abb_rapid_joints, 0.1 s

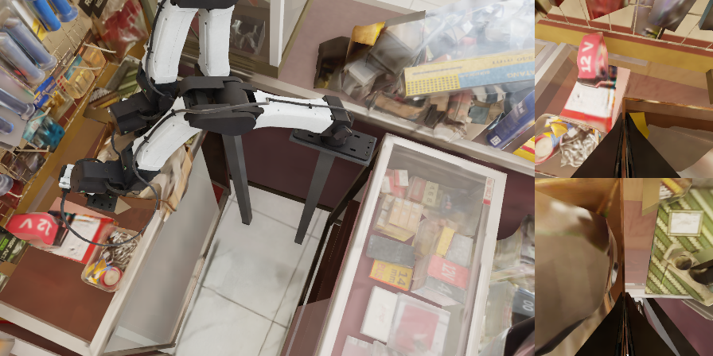R joints -35 80 20 -17 16 49, 143 -305 148, 3 -35 -94, -100 -7 0, 3. L joints -52 147 104 -3 15 15, 349 -371 146, 20 -69 -70, -96 -28 0, 3. Camera 494 158 1049, -36 -14 -92, -36 93 0
T_ROB_R: MoveAbsJ [-34.9,80.3,20.4,-16.5,16.1,49.2], vmax, fine, tool0;
T_ROB_R: g_MoveTo 3.0;
T_ROB_L: MoveAbsJ [-52.2,147.3,103.9,-2.9,15.3,15.2], vmax, fine, tool0;
T_ROB_L: g_MoveTo 3.2;

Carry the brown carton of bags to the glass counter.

T_ROB_R: MoveAbsJ [-33.5,74.8,23.0,-24.4,17.6,49.3], vmax, fine, tool0;
T_ROB_R: g_MoveTo 0.0;
T_ROB_L: MoveAbsJ [-51.5,142.8,101.7,-4.6,15.9,14.4], vmax, fine, tool0;
T_ROB_L: g_MoveTo 0.0;
